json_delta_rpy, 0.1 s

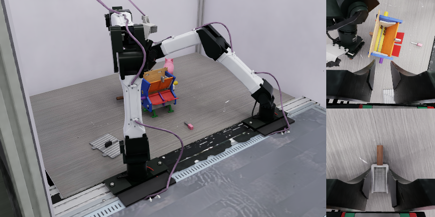R 465 63 27, 19 68 -71, 97 -25 1, 36. L 323 71 224, 10 -72 -69, -99 -15 2, 35. Camera -726 720 745, 71 -50 -50, -58 -82 0

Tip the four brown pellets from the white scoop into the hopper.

{"right": {"position": {"x": 0.0, "y": 0.8, "z": 2.0}, "rotation": {"roll": 0.4, "pitch": -0.4, "yaw": 0.0}, "grip": 0.68}}
